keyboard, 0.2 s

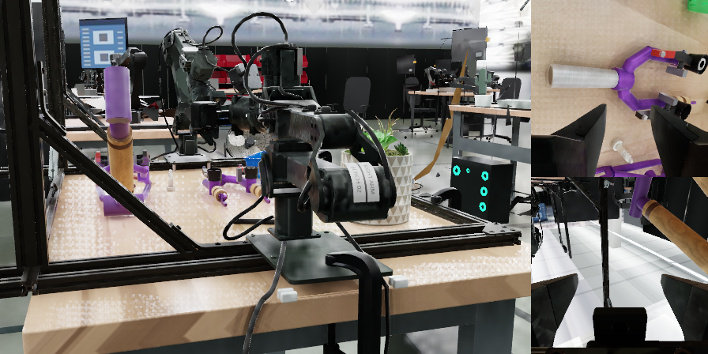R -100 58 998, -73 -2 68, -68 1 -73, 80. L -138 154 1459, 26 82 -51, 41 -57 -71, 31. Camera 269, 0 17 98, 100 0 0

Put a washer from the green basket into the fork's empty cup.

L> w1 q2 j2 x1
